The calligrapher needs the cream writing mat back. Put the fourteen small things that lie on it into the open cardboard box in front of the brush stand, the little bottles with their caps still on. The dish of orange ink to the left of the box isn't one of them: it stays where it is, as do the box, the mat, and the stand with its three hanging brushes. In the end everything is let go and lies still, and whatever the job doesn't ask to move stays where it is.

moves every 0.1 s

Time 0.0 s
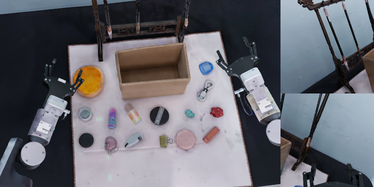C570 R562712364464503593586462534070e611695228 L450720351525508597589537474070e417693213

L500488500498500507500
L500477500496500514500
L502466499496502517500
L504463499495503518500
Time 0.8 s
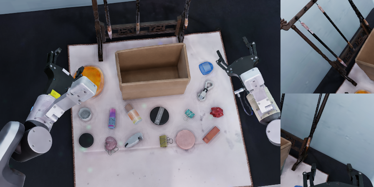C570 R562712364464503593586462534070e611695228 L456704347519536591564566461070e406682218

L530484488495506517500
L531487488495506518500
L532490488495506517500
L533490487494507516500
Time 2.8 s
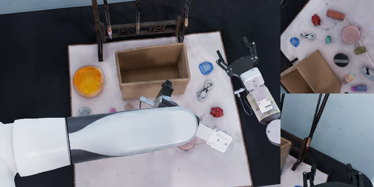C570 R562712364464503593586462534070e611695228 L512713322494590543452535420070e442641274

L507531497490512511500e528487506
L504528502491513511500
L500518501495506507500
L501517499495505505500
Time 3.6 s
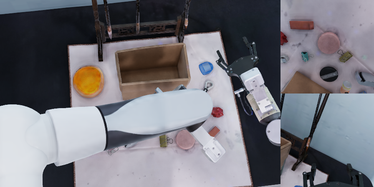C570 R562712364464503593586462534070e611695228 L514729322485595528431510428070e455638276

L501509501497504503500
L500511499496504503500e512496500
L500511498496503502500e511495500
L499506503498503502500
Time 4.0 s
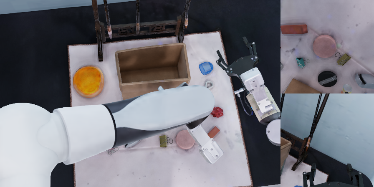C570 R562712364464503593586462534070e611695228 L514733321484596523427504432070e460637276

L499506502498503502500
L500507500497503502500
L500508498497502502500
L500505498
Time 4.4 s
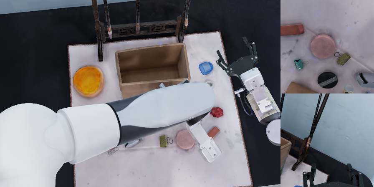C570 R562712364464503593586462534070e611695228 L514735322482596521424501435070e462638276

L500503498e504497500
L500502498e503496500
L500499502
hold
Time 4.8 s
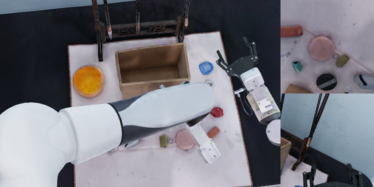C570 R562712364464503593586462534070e611695228 L514736322482596520424500435070e463637276

hold
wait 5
L500504504
L501508507
L501515504500501500500
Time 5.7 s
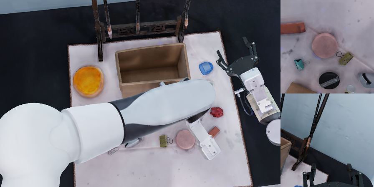C570 R562712364464503593586462534070e611695228 L514737324482596521424500435070e464638276

L500518499
L499517497
L499514498
L500512498
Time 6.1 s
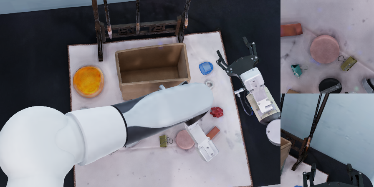C570 R562712364464503593586462534070e611695228 L514742324482596521424501435070e465641276

L500511498
L500510497
L500510498
L500510498
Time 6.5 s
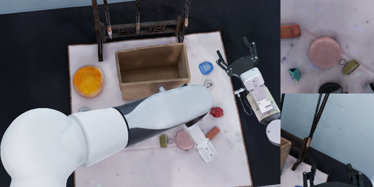C570 R562712364464503593586462534070e611695228 L514745324482596521424501435070e466643275

L499507498
L499504498
L500503498
L500503498
L500503498
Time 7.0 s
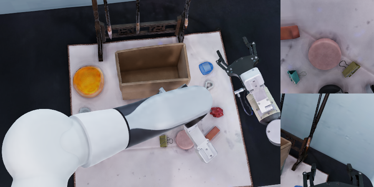C570 R562712364464503593586462534070e611695228 L514746324482596521424500435070e466644275

L499502499
hold
hold
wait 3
L500500500500500500460
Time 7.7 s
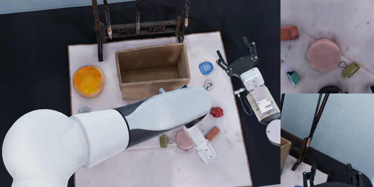C570 R562712364464503593586462534070e611695228 L514746324482596521424500435064e466645275

L500500500500500500460
L500500500500500500460
L500500500500500500460
L500500500500500500460
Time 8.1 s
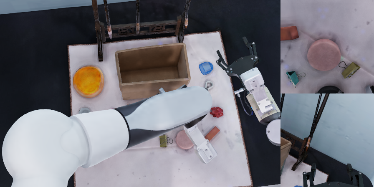C570 R562712364464503593586462534070e611695228 L514746324482596521424500435050e466644275

L500500500500500500460
L500487499500501499490
L500474499
L501457502499508496490
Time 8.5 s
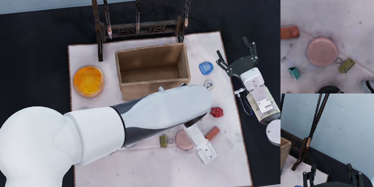C570 R562712364464503593586462534070e611695228 L514741323484597521422501438050e462640276

L502448503499515492490
L500443504499516490490
L500444503500516490490
L502446509501516491490
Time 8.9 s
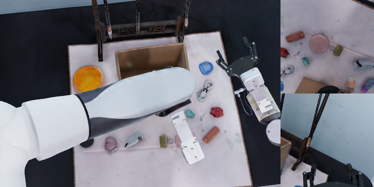C570 R562712364464503593586462534070e611695228 L515723323500598520411509455050e450629275

L503448515501515491490
L505460525502513492490
L506471533502512492490
L506485537503512493490
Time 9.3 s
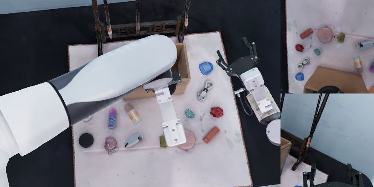C570 R562712364464503593586462534070e611695228 L516707334517596521405522478050e445624274

L506494538503511493490e510506503
L507502531502510494490
L506510530502509494490
L506518528503510494490
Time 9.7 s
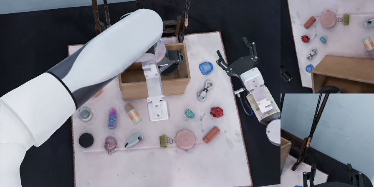C570 R562712364464503593586462534070e611695228 L518708347530593521405531494050e449628275

L504529518503511494490
L503536508503511494490
L501529502501507496490
L501528500501505497490
